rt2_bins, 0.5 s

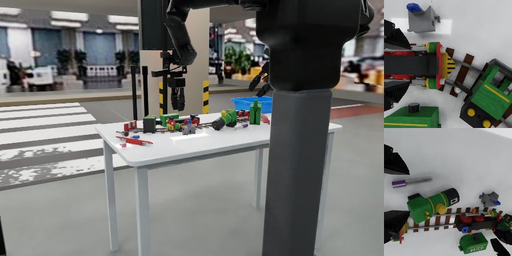R 358 -101 193, 35 49 -80, 90 8 43, 53. L 542 231 111, 0 -3 -100, 100 7 0, 45. Camera -729 828 344, 86 -46 -23, -47 -88 0

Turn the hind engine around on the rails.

0 148 122 130 97 107 189 116 128 128 128 128 128 128 137
